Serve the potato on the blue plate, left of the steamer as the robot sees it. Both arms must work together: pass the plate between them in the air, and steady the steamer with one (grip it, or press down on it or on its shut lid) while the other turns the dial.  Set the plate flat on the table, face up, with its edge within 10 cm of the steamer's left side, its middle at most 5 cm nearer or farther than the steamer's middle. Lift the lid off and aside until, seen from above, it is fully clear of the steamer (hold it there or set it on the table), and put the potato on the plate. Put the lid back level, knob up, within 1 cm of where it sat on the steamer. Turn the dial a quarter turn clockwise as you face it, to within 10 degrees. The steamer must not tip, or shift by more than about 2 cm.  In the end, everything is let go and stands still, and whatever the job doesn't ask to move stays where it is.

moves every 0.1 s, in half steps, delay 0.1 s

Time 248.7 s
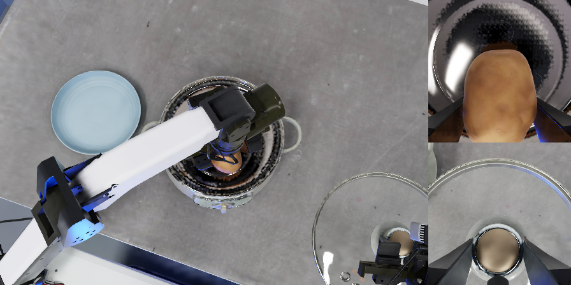C575 R569650251505587548600500490045 L506686292500600500594500534057

hold
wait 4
L500482500501500497490
L500466500503500497490
L499434503508504491490
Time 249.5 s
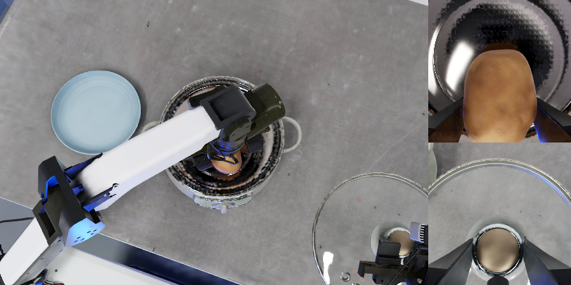C575 R569650251505587548600500490045 L506686292500600500594500534057

L495408504511506488490
L485390511515516482490
L472388518521524480490
L453402524522532484490
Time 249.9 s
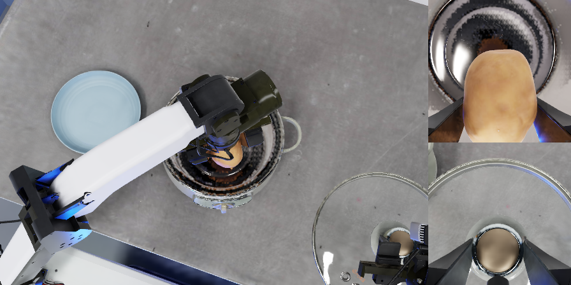C575 R569650251505587548600500490045 L505669293509599505596490528057

L441418531521534487490
L432452531512532498490
L431476527506528504490
L429492520501526510490
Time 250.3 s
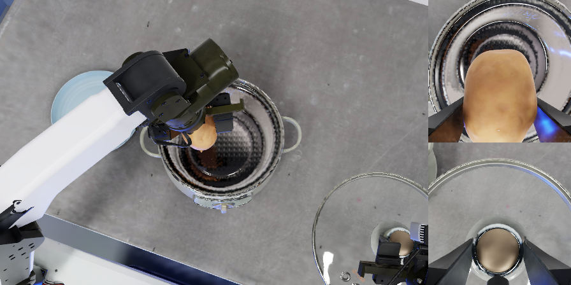C575 R569650251505587548600500490045 L493656298515598512598483509057

L453494512500518506490
L452492514501518504490
L442496515500520506490
L427496522501522508490
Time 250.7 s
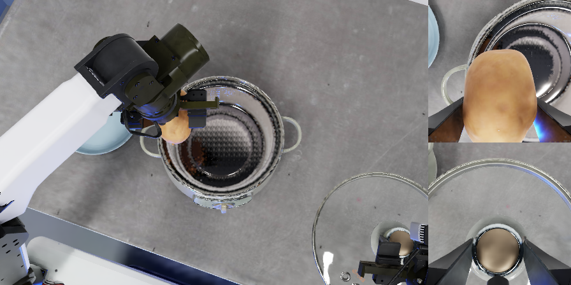C575 R569650251505587548600500490045 L482656301511599509599489498057

L452496514502516506490
L453506512502518506490
L444512517502520506490
L431516526503522508490
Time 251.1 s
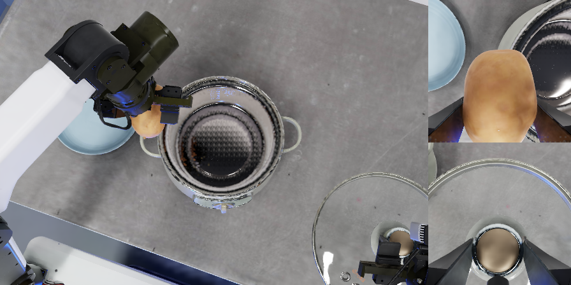C575 R569650251505587548600500490045 L470658304506600506599494487057

L456508519504516505490
L461516517503512501490
L456528519502508499490
L443536524500506500490
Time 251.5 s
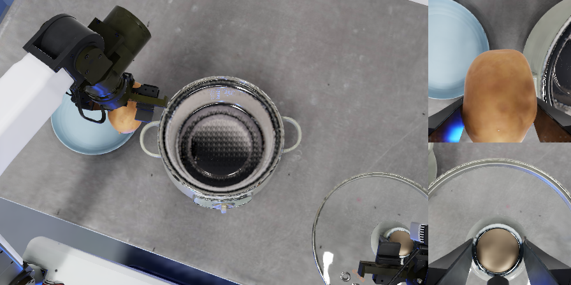C575 R569650251505587548600500490045 L460662307503600505598498479057

L466522518504506499490
L472526516503508497490
L466538518501508497490
L453550522500506500490
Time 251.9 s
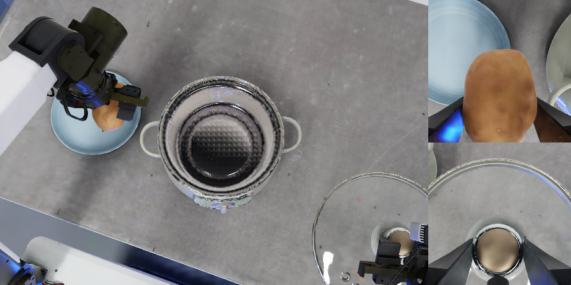C575 R569650251505587548600500490045 L451669309501600503597499476057

L472532516
L476532517504506499490
L467540520502506499490
L455550522502506499490
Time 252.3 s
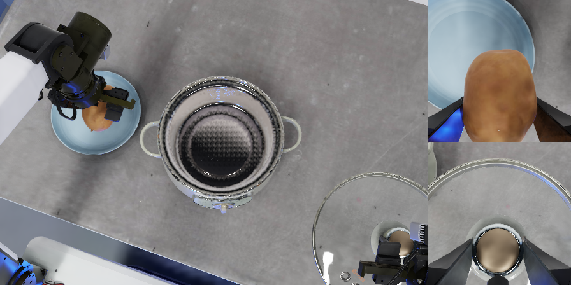C575 R569650251505587548600500490045 L444677312500600501597500474057

L472534516502506499490
L485536518502506499490
L489540518
L485546518
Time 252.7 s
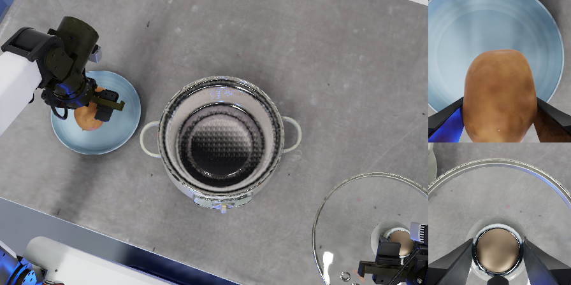C575 R569650251505587548600500490045 L437686314499600500596500471057

L489536518
L495520516503502497490
L501516510
L503516508
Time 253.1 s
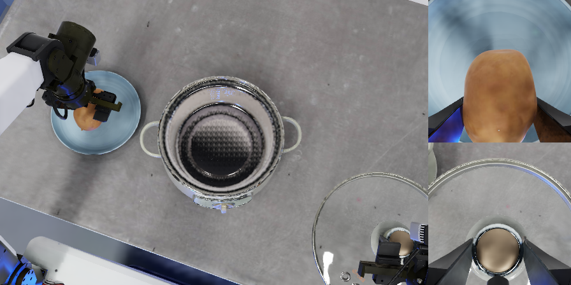C575 R569650251505587548600500490045 L435692316499600499596501471057

L504518507
L505516509
L505514509
L504514507
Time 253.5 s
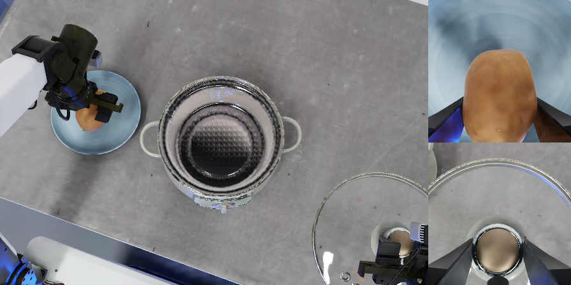C575 R569650251505587548600500490045 L435695317499600499596501471057

L504514507
L504510507
L504504505
L503500503
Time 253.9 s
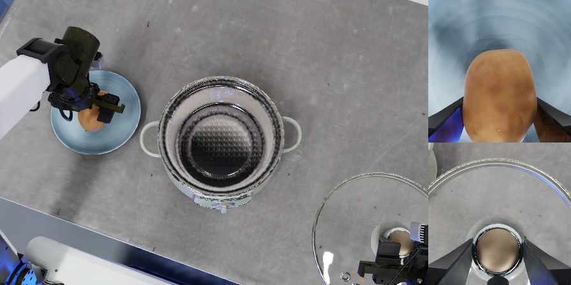C575 R569650251505587548600500490045 L435698317499600499596501471057

L503498503
L503498503
L503498503
L503498503
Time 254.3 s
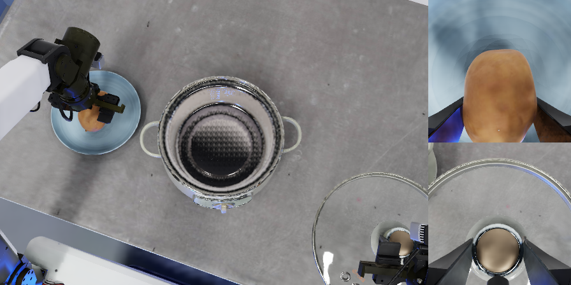C575 R569650251505587548600500490045 L435698317499600499596501471057

L503496503
L503496501
hold
hold
hold
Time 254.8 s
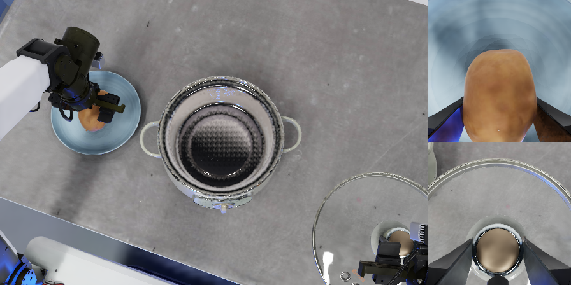C575 R569650251505587548600500490045 L435698318500600500596500471057

hold
L500500500500500500521
L500500500500500500521
L500500500500500500518
hold
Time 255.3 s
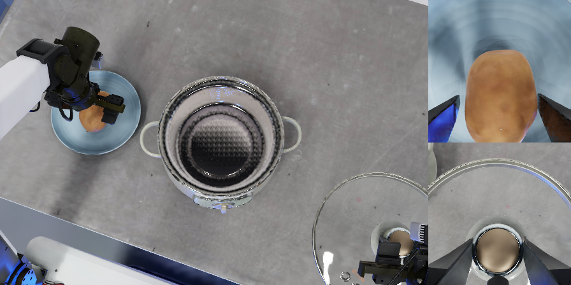C575 R569650251505587548600500490045 L435698318500600500596500471075

hold
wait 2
R483500512500496500490 L500476500
R466500524500494500490 L500454500
R450498540500490500490 L504436486503500501460
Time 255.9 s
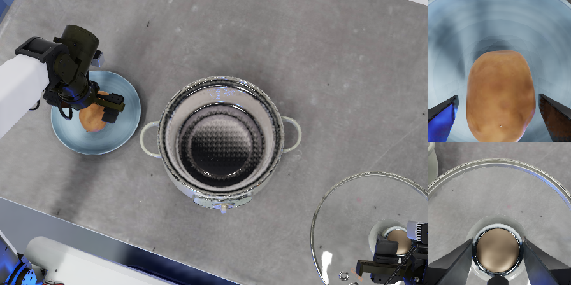C575 R568650252504588548600500492045 L435695318500600501596500471076

R444496546502490499490 L506436473504500501460
R448496545502492499490 L508438468504498501469
R449498543502494499490 L514460453513494500488
R450498544501494497490 L519480437519492500500
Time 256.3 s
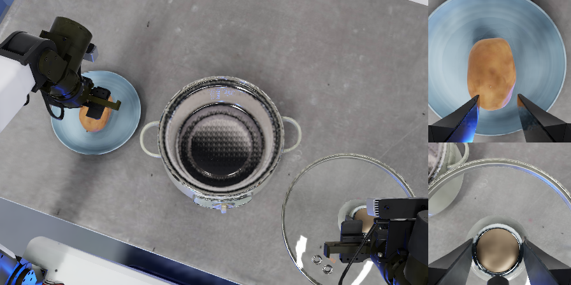C575 R556650260499588548600501502045 L437683314502600506595500470035

R448498547501494497490 L525490430523492499500
R468496532 L517494463518492498500
R470496529501498497490 L515494463518490498500
R463496534499494498490 L517494450523490499500
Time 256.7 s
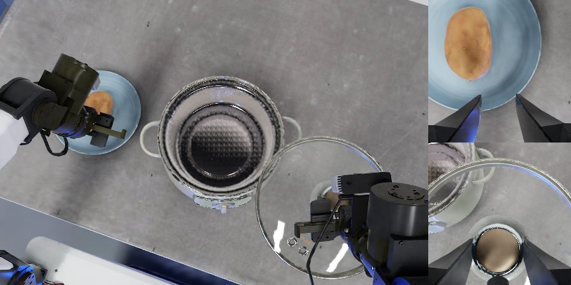C575 R546650267496588548600501508045 L441681302503599517596502473033

R451498544499492498490 L524490435525490498500
R465500529 L517492463518490498500
R466498530502496499490 L515494463518490498500
R463496536501494497490 L517492450523490499500
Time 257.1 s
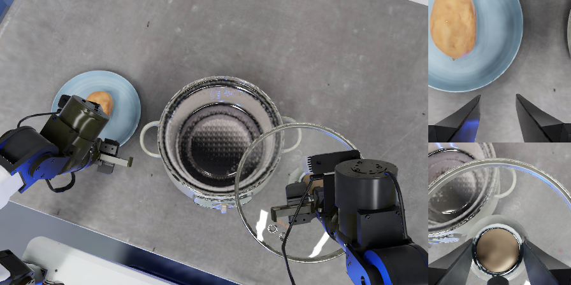C575 R538650273492588547599501514045 L445679292504596529597503476033

R450498546501492497490 L523488435527490497500
R466500530 L513492462520488497500
R468498530501496497490 L515492463520486497500
R463496536501494496490 L522492453525488498500
